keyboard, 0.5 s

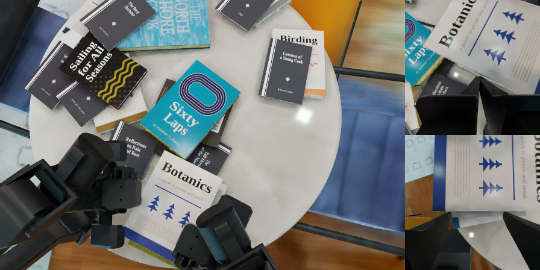R 0 636 -72, -37 91 17, 44 1 90, 80. L -134 634 17, 48 88 4, 1 4 -100, 0. Camera 771, 0 98 21, 100 0 0

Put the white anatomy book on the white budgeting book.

R> d4 f17 s20 q2 l1 x1 L> d2 f18 s23 q2
